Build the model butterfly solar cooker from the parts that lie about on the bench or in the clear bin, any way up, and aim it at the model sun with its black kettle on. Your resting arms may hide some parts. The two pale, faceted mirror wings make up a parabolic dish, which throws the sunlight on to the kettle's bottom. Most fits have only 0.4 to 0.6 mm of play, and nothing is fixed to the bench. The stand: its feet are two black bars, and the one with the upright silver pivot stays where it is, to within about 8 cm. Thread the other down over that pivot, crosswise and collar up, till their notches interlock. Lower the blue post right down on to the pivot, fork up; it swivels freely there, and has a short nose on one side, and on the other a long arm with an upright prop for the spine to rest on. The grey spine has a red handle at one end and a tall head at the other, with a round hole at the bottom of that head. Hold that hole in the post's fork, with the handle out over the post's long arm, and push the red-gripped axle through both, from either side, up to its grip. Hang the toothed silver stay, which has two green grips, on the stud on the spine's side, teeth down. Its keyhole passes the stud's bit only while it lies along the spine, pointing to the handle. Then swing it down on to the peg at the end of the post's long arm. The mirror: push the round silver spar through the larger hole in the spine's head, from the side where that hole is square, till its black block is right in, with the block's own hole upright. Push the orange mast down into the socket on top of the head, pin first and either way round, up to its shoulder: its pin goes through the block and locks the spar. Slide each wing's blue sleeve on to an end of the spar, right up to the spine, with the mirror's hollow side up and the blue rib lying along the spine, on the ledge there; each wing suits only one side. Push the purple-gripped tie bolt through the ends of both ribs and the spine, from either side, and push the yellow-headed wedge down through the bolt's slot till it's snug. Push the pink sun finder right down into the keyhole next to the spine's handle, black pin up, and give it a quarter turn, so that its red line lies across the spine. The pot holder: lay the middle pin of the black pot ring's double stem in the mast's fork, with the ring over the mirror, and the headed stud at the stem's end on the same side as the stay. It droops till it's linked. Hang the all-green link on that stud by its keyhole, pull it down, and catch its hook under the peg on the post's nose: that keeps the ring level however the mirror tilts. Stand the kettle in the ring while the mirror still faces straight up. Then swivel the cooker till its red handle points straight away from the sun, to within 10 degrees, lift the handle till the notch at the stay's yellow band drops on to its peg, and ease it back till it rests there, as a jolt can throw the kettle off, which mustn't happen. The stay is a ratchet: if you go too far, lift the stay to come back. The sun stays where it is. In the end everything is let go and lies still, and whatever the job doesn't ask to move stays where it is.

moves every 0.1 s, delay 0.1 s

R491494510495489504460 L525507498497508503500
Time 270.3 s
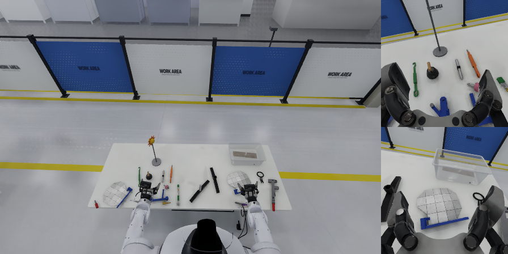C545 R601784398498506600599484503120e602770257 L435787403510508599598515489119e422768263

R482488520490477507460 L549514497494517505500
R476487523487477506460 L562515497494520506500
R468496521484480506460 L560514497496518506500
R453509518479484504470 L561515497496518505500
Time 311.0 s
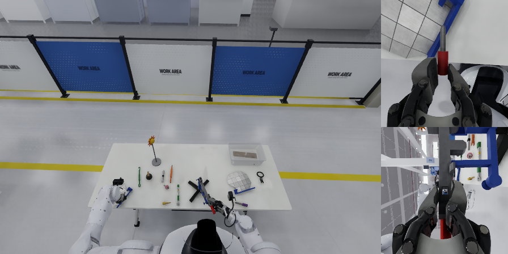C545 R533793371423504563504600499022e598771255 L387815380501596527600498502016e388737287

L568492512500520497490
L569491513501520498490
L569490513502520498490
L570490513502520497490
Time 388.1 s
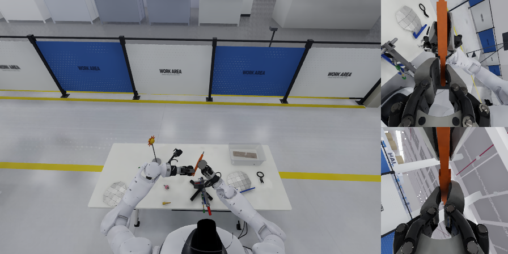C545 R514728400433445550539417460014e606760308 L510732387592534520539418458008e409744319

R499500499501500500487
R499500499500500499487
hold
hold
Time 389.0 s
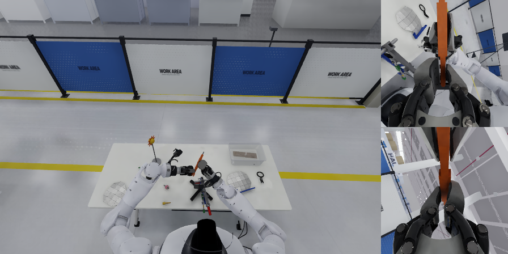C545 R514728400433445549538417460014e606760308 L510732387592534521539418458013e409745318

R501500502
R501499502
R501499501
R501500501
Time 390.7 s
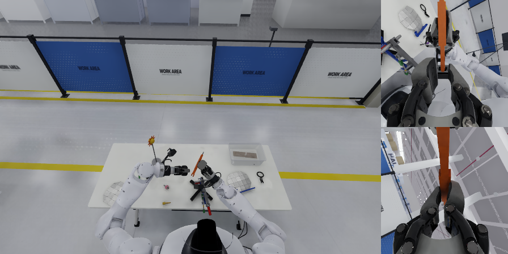C545 R514728400433445550538417460014e606760308 L501728385592533521539418457017e404743315

L498500499
hold
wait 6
R514516500490499505490 L485513502505503506500
R527533500480498509490 L470525505510507511500
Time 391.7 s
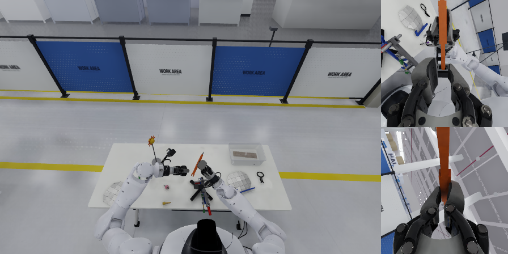C545 R515728400433445551540417462014e607760306 L500729385592534520540420456017e403742314

R530540499475498511490 L470537512514509517500
R527533497475498512490 L480541514517511519500
R524525496475498513490 L495545515517513519500
R524521496475499513490 L504550517516514519500
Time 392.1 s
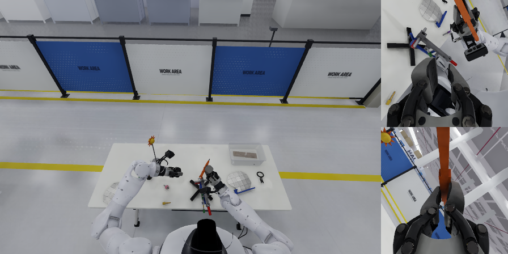C545 R527743400441455567555417493014e613761297 L490744389584551517548443433017e402739315

R520516496476500514490 L515551515512513515500
R518514496476500514490 L520549515509511512500e519502519
R513510496477501515490 L519537511505507506500e514501514
R510508497477503515490e501504482 L514525507502503503500
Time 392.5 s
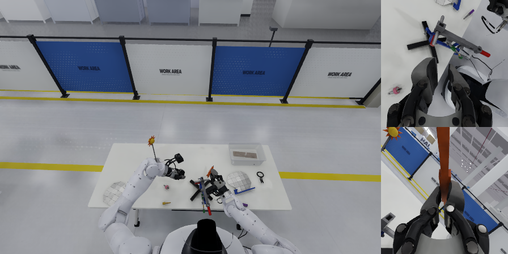C545 R535750400450470581572433520014e617761288 L495763395575564513544466417017e408740321

R504507498477504515490 L506513504
R501505499477505515490 L503504501
R495504500478506515490
R491504501479507515490
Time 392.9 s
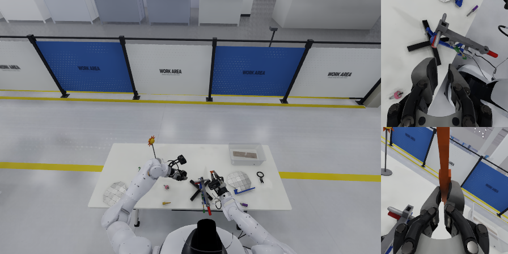C545 R538755400461490592586460532014e615764284 L497768396574566513543467416017e410741323

R486505502479508515490
R483505504478510514490
R476506505481510513490
R470507506484509511490 Le497494502
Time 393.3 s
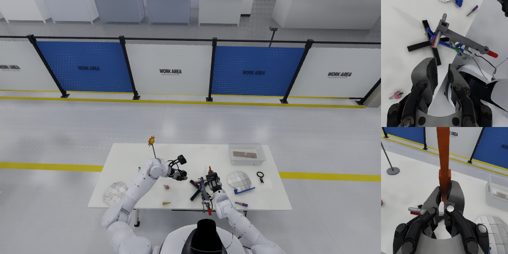C545 R533758402475513596596489526014e604769287 L497768396574566513543467416017e410740323

R474513506488506507490 Le497494502
R479513505493504504490
R489513503496502502490e482505499
R493510500e489504495
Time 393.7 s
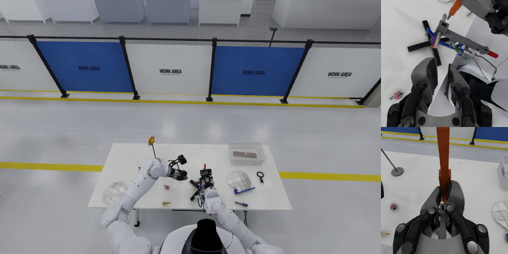C545 R525763404482525595598502518014e591773293 L497768396574566513543468416017e409739323

R500506500
R500502500
hold
hold
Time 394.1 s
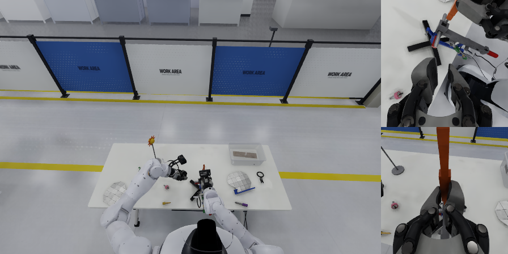C545 R524765404482526595598503518014e589774292 L497768396574566513543467416017e409739323

hold
R498501500501499500490
R498502501501498499490
R499507500
R500508500
